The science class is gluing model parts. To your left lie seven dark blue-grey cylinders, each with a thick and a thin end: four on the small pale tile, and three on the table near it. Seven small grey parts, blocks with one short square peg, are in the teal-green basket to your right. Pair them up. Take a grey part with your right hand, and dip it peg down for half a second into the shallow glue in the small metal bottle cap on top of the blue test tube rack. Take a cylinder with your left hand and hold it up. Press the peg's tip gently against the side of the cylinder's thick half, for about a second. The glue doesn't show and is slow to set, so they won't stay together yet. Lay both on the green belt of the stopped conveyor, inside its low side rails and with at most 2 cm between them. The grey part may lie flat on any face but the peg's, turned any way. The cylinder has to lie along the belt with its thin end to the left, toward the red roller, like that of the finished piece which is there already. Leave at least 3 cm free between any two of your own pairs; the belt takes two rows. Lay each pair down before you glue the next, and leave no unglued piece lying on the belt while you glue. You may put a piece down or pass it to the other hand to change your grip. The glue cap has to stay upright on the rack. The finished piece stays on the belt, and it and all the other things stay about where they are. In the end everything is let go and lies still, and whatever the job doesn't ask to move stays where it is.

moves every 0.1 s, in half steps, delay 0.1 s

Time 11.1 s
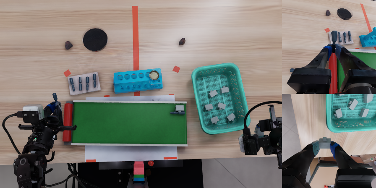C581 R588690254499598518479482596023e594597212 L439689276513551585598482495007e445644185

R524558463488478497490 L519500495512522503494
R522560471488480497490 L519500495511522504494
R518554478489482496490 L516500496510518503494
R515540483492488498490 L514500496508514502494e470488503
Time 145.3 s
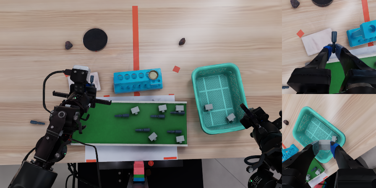C581 R577678267510585552569531435023e553645191 L462696290515581557598494483007e435646212

R449482519516484493490
R451484520516482493490
R445480526523478488490
R449488519517482494490
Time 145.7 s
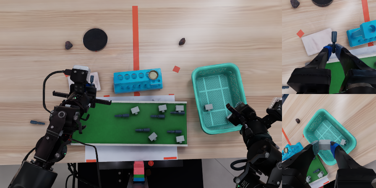C581 R568674272509576564579534449023e549645188 L462696290515581557598494483007e435646212

R450490517517484494490
R443486527522480490490e505492484
R446492517515482495490e513490487
R450494517514482492490
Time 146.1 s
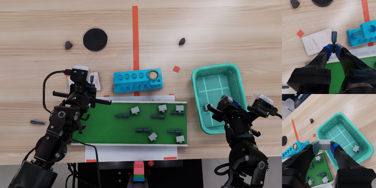C581 R557672277504566575586536464023e546644186 L462696290515581557598494483007e435646212

R443490527522480490490
R448494521517482494490
R449500519515484495490e513498501
R443498527520480489490e518502508
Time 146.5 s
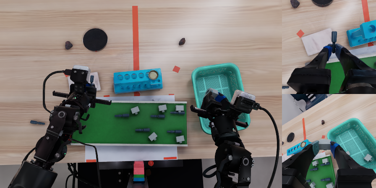C581 R548670282499555583592534479023e546644185 L462696290515581557598494483007e435646212

R450502517514482492490
R451502520516482493490
R444500528523478488490
R448502521516482493490
